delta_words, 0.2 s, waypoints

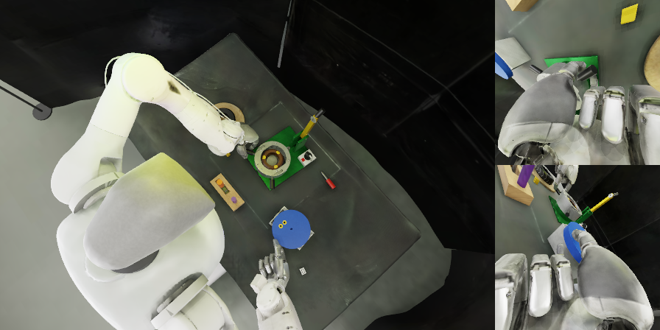R 79 1033 -31, -19 2 98, -2 -100 2, 32, tips -50 -75 199, -47 -114 198, -27 -77 97, -7 -79 92, 11 -87 82. L -17 1062 317, -5 96 -27, 44 26 86, 22, tips -46 78 194, -47 108 193, -27 78 99, -5 79 94, 13 85 84. Camera 1119, -2 97 24, 100 2 0

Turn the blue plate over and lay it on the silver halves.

R right 15 away 11 tipaway 0 open 1i500500500 L right 0 open 2t500500500i500500500
